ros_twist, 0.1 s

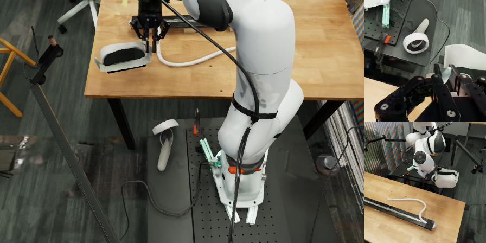R 295 -317 266, 2 72 -69, 94 22 26, 15. Camera 203 340 1027, -1 -45 -89, -100 1 1

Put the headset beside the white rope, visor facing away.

twist: {linear: {x: 0.061, y: -0.113, z: -0.165}, angular: {x: 0.02, y: 0.00, z: -0.35}}
gripper: {position: 0.000}
